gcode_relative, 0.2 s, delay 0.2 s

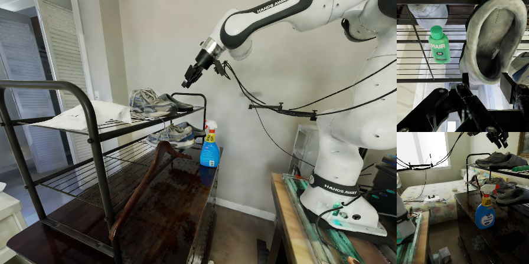R 631 -36 446, 62 6 -78, -8 100 1, 44. Camera 324 576 405, 34 -90 -28, -93 -36 4

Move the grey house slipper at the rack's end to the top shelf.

G91 G1 X0.3 Y0.1 Z-0.5 A0.1 B0.2 C0.1 S43.6
